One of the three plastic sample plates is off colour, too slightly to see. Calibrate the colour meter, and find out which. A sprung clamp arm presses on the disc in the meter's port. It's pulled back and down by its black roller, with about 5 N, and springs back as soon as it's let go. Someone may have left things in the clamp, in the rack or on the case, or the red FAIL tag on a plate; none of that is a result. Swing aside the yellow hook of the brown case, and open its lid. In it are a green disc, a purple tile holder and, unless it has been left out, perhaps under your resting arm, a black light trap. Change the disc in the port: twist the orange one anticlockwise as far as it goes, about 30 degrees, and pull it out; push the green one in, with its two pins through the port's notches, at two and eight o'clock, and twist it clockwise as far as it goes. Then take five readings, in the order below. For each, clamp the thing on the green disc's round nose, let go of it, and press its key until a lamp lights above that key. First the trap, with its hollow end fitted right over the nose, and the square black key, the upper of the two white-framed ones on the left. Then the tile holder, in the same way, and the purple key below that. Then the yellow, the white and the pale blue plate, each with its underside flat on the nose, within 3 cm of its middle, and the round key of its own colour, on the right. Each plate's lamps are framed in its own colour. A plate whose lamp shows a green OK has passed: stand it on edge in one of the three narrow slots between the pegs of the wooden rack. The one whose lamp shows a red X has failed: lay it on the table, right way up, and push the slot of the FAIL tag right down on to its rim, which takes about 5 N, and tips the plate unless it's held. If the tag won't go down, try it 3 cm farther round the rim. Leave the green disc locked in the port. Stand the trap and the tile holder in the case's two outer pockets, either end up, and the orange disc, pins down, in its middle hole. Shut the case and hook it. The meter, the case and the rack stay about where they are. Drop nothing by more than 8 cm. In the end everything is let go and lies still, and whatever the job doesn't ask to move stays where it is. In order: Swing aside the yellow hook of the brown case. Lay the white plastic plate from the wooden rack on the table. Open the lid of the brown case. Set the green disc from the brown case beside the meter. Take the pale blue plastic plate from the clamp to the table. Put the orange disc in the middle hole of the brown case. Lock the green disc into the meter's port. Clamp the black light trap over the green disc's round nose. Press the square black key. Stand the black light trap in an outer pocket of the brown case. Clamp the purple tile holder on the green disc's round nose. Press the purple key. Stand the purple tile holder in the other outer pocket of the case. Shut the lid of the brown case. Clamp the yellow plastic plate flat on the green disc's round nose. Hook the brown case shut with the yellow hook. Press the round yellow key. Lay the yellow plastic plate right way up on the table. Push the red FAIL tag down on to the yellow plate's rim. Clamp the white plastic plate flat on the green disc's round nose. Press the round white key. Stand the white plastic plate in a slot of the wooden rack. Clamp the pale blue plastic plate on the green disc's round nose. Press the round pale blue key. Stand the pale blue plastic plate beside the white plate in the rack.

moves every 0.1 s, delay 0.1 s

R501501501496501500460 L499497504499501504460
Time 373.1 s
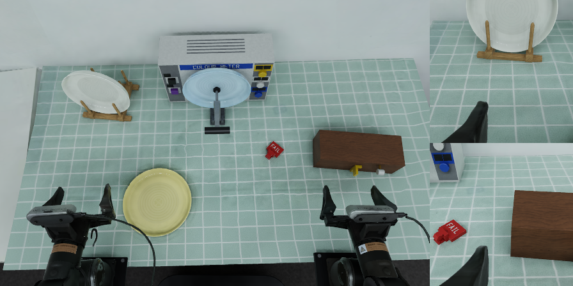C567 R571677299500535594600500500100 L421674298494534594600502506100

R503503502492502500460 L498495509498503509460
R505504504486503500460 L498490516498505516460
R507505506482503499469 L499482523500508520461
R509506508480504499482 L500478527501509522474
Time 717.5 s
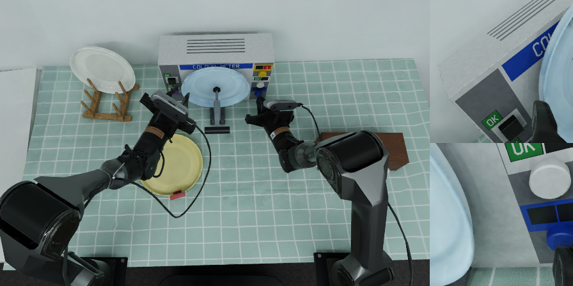C567 R526701372471528592593532519000 L473671360532521592580546462028

L498495502
L498495502
L498495502
L498495502
L498496502
L498496502
L498496502
L498496502
L499496501
L499497501
L499497501
L499497501
L499497501
L499497501
L499497501
L499497501
L499497501
L499497501
L499497501
R500500504 L499497501
R500500507 L499497501
R500500507 L499498501
R502502507 L500498500
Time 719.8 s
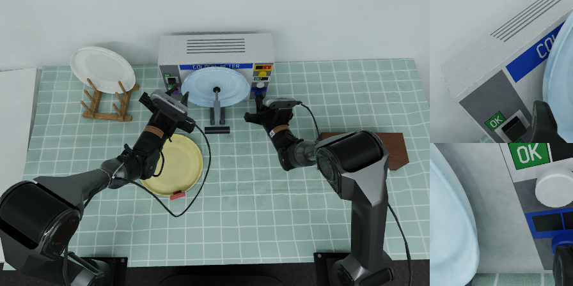C567 R525700374471527592592532520000 L473670360532520593580546462028

R502503508
R502503508500500500500
R502503506 L500498500
R502503503
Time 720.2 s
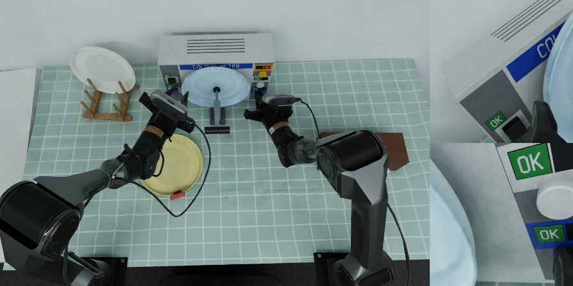C567 R525700376470527592592533520000 L473670360532520593580546462028

R502503503
R503503503
R503503503
R502503503
R502503503
R503503503
R503503503
R502503503
R502503490500500499500
R502503476499500497500
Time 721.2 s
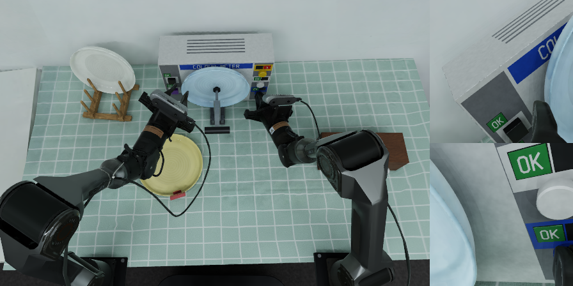C567 R525700375470527592592533521000 L473670360532519593580546463028

R499498471499495491540
R497490473499492485540
R496482480501489481528
R495482481501487479508
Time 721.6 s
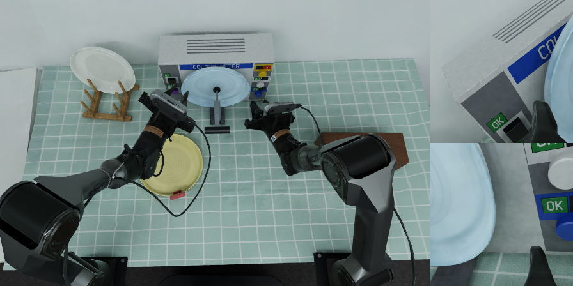C567 R524698367467532589594522527039 L473670360532519593580546463028

R495485480500487479500
R496487480499487479500
R497487480499487478500
R497487479499486478500
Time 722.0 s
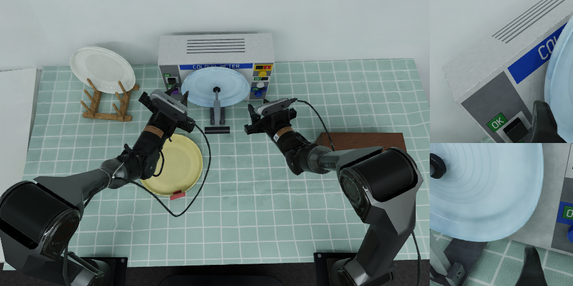C567 R522692362462540584591501541039 L473670360532519593580546463028

R497488478500486478500
R496488478500486479500
R497488477500486479500
R497488477500486479500
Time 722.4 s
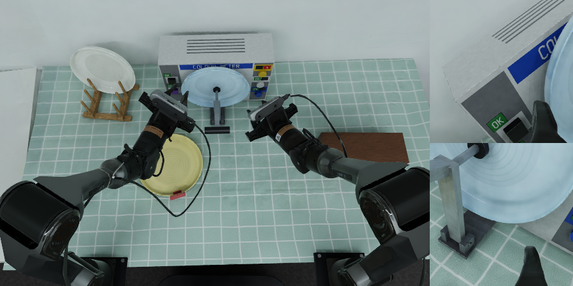C567 R521687356459549577582482554039 L473670360532519593580546463028

R497487478500486479500
R497486479501486479500
R498484479502486479500
R498483479502485479500
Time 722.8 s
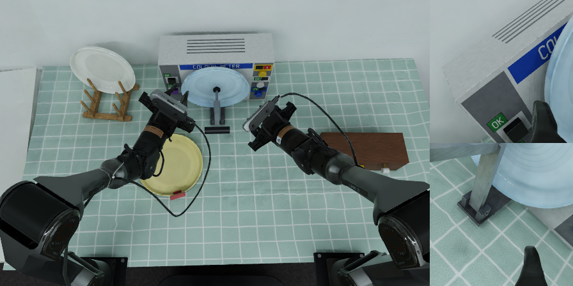C567 R520683349460558571566465567039 L473670360532519593580546463028

R499483479502486480500
R499483479502486480500
R500483478502486480500
R500483478502486479500
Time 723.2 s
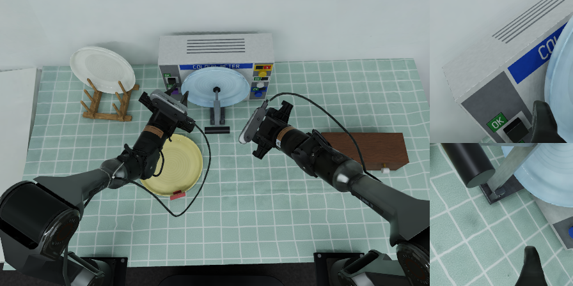C567 R519678342463566565544451575039 L473670360532519593580546463028

R501483478502486479500
R502484478502486479500
R500484478502486480500
R498484478502486480500
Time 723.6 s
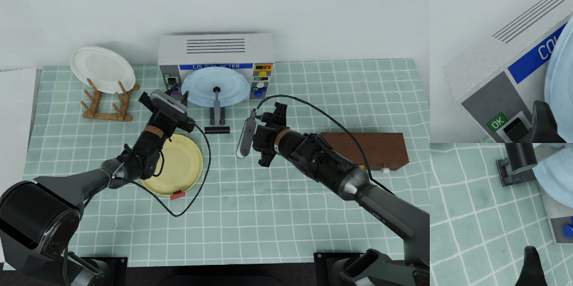C567 R519673334468573561519442579039 L473670360532519593580546463028

R484487482502489484500 L501500505
R471489487502492488500 L502500511
R470493492501495493500 L504501512
R469505500500498496500 L505505514498501501500
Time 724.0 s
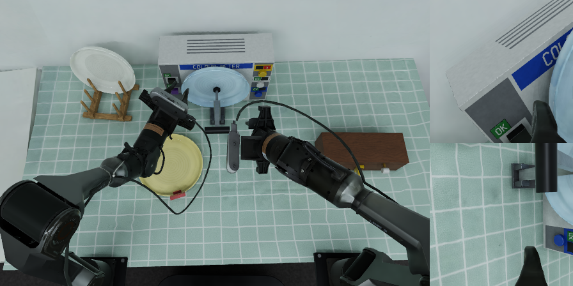C567 R511668329472575559500438579039 L473668363531517593581546464028

R467515507 L506508516497502501500
R476514508 L505508512497502501500
R485515509 L506509513496502501500
R492515511 L507509515496501500500
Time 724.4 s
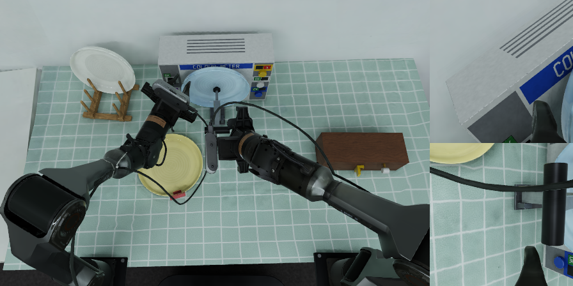C567 R503672331474577559498439579039 L474668367532518593581547463028

R492517513 L505509511496501500500
R491518515 L503509505497501500500
R494512511 L502508501497501501472
R497507507 L502507501497501501472
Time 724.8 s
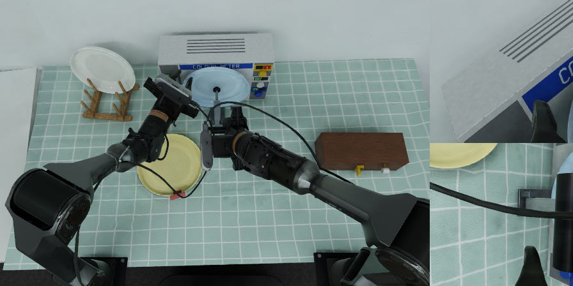C567 R501678335474577558497439579039 L475669369533519593580546462013

R498502504 L501506501498501501487
R499501503 L499502502
R499501502 L499501502
R499501502 L499502502
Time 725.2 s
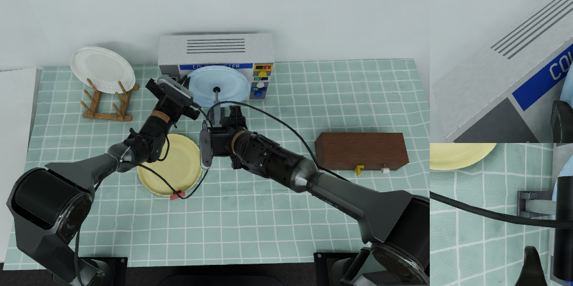C567 R501678335474577559498439579039 L476670369533520592579546461003

R499501502500501501461 L499502502
R499502502500501501461 L499502502
R499501502500500501476 L499502502
R499502502500500500483 L499501502
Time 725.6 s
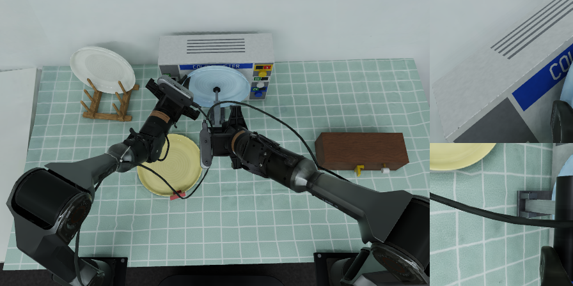C567 R501678335474577559498439579018 L476670369533520592579546461003

R499502502500500500483 L499501502
R499502502500500500483 L499501502
R499501502 L499502502
R499502502 L499502502
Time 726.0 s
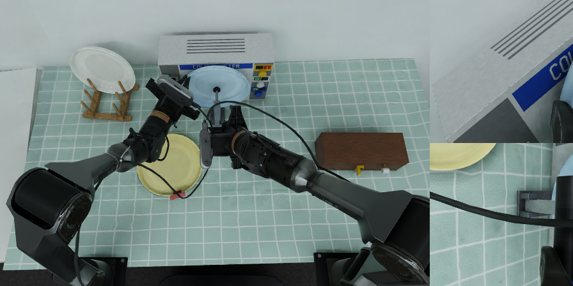C567 R501678335474577559498439579018 L476670369534520592579547461003

R499511491498500500490 L499501502
R499521481496500500490 L499501502
R500532474494500500490 L499501502
R500542467492500500490 L499501502
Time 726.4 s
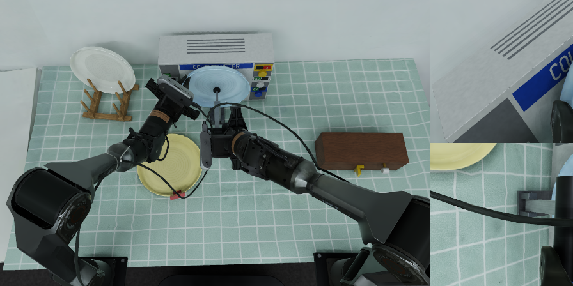C567 R501679334474576559499438579018 L476670369534521592579546460003

R500540470492500500490 L499501502
R500545472491500500490 L496501495
R500551472490500499490 L493500489
R500547476491500499490 L492500488
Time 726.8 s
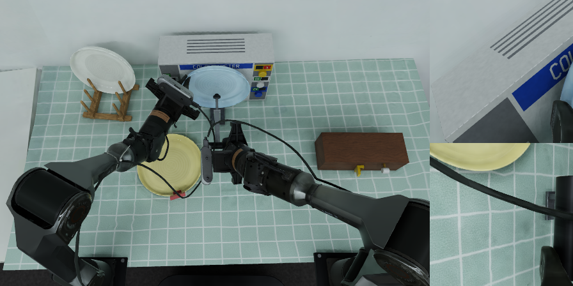C567 R501687326473578556499442581018 L475671369533522592579546460003

R500537483492501499490 L481492489
R500528489494501499490 L471484491
R500521493495500499490 L471482492
R500518494496500499490 L471484491
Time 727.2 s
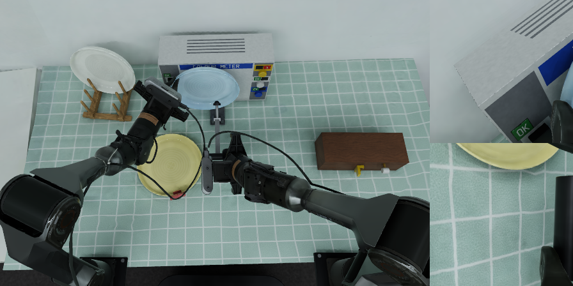C567 R501692323473580553499444583018 L466668368531521593581546463003

R500517495496500499490 L470486491
R500517494496500500490 L472488491
R500517495496500499490 L481492492
R499517494496500499490 L486494492
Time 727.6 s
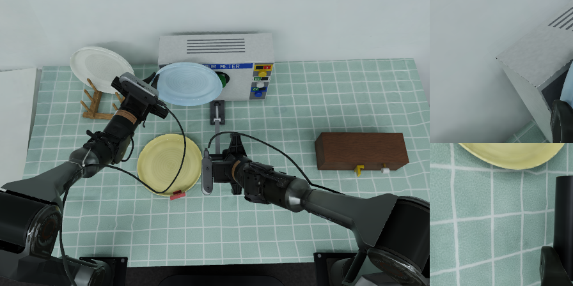C567 R501692323473580553499444583018 L455663367532520593581546463003

R499516495496500499490 L487494492
R500516495496500499490 L489495492
R500516495496500499490 L490495493
R500516495496500499490 L492497493
